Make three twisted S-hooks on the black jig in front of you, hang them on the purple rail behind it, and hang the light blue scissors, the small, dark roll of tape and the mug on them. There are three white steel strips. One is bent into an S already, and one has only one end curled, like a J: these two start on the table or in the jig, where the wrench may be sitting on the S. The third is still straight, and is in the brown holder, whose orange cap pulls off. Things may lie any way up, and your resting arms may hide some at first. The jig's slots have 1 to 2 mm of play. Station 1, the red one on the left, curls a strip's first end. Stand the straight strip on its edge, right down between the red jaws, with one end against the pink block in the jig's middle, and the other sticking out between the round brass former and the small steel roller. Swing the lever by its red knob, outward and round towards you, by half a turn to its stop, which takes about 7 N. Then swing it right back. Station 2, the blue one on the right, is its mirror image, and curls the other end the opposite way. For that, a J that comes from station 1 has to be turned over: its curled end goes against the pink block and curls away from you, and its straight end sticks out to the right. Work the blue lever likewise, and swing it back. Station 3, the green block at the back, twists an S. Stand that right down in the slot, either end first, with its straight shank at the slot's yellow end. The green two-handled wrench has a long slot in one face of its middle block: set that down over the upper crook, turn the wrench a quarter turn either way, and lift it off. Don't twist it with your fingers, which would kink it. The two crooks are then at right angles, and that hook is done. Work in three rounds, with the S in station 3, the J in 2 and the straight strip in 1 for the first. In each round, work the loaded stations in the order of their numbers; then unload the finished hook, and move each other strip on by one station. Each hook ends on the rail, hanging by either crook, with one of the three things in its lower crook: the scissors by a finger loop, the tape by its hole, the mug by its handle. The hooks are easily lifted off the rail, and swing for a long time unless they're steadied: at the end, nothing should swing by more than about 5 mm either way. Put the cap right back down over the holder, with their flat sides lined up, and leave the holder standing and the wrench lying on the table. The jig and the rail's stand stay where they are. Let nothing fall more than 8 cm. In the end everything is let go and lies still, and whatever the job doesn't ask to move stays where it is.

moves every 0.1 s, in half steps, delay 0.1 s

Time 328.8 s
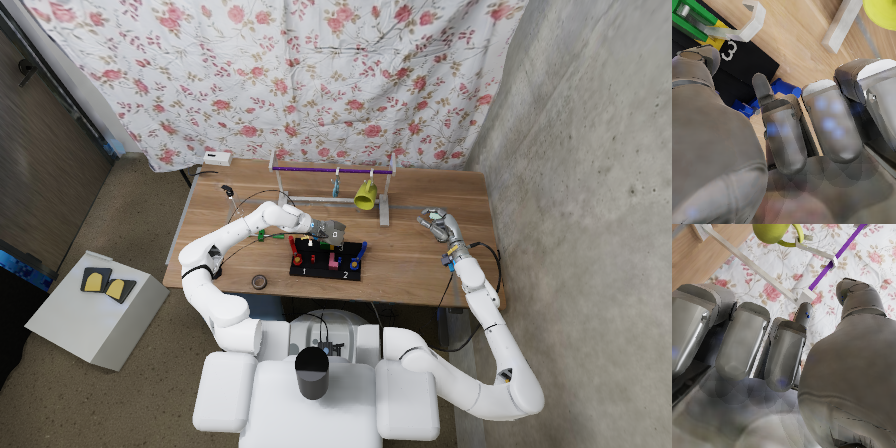C558 R577765422416529546446470421028e613744275 L496815427496581558600505500032e396746369

L506512502502512504500
L505506504502508501500
hold
hold
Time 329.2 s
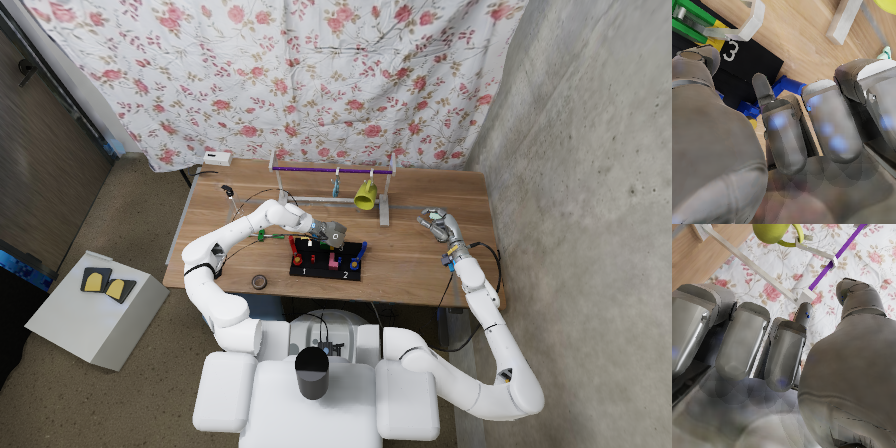C558 R577765422416529546446470421028e613744275 L497817428499580559600507494032e398746370

hold
hold
L500510510
L499520517
L498516512
